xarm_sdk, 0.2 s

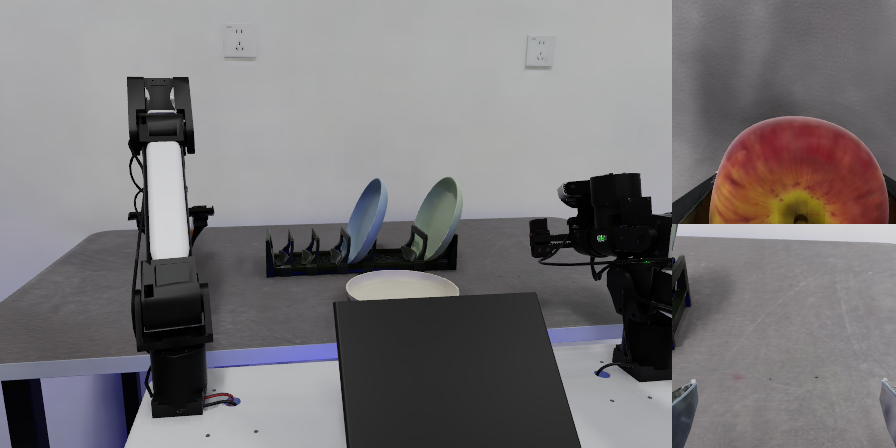R 238 -310 121, 96 -11 -24, -10 -99 6, 85. L 558 385 48, 39 6 -92, 16 -99 0, 65. Camera -563 201 346, 96 -14 -23, -15 -99 0
right.set_servo_cartesian([237.5, -309.8, 120.9, 167.1, -75.6, 6.6])
right.set_gripper_position(850)
left.set_servo_cartesian([557.5, 385.4, 47.9, -179.9, -23.3, 9.1])
left.set_gripper_position(644)

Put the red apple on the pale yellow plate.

left.set_servo_cartesian([539.8, 371.4, 80.2, -180.0, -23.8, 9.1])
left.set_gripper_position(245)
